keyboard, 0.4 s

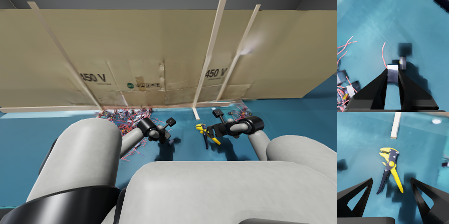R 281 516 348, -14 86 48, 96 0 28, 90. L -12 557 327, 34 89 31, 65 1 -76, 21. Base. Camera 616, 0 71 70, 100 0 0

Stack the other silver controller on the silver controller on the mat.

L> d16 f1 s8 k1 e1 l1 x11
